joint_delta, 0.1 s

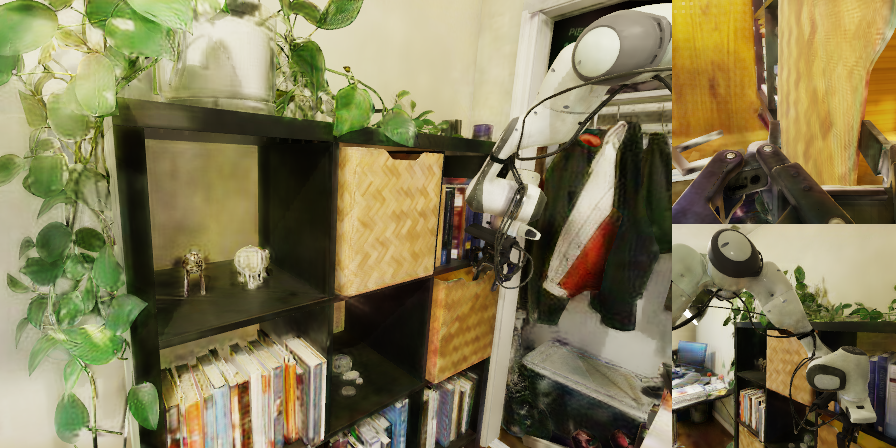R joints 0 32 -25 -119 45 152 33, 552 -252 302, 19 7 -98, 98 -6 18, 59. Camera 78 695 646, 77 -61 -18, -61 -79 3

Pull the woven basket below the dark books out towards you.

R500504495501479475504499
